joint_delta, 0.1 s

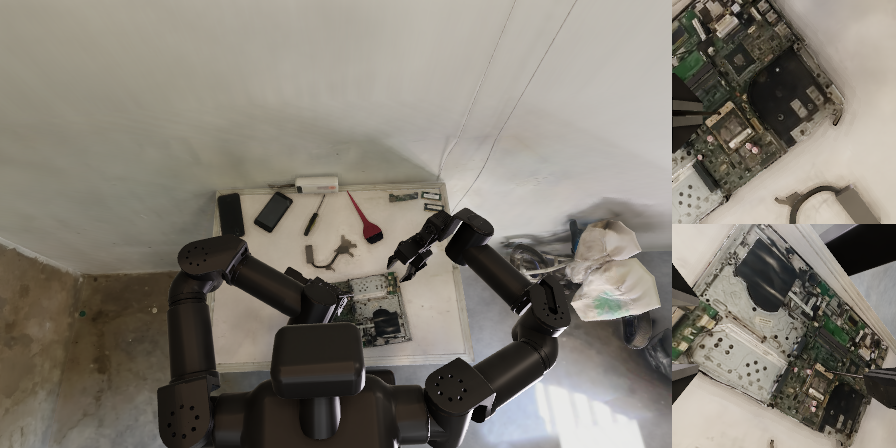R joints -58 -61 75 -94 -17 -13 83, 363 -218 93, -36 44 -82, 77 63 0, 44. L joints -87 12 -96 -133 -136 -88 34, 270 -17 106, 7 -4 -100, 84 -53 9, 4. Camera 47 -40 1247, 38 0 -92, -4 -100 -1

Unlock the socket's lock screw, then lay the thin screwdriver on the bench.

R500500500500500500500501 L516498524522588479417496
